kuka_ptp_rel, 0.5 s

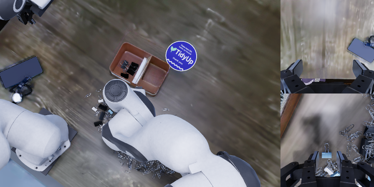R joints 30 25 28 -134 -26 153 88, 245 135 34, 0 -1 -100, -80 -60 1, 32. L joints 10 -34 16 -145 11 111 63, 325 488 327, -2 2 -100, -100 -1 2, 85. Camera 156 -9 1252, 14 10 -99, 57 -82 0

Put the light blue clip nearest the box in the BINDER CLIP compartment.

R: PTP_REL {A1 0.47, A2 0.53, A3 -0.63, A4 0.11, A5 -0.44, A6 0.41, A7 0.27}
R: GRIP(32.2)
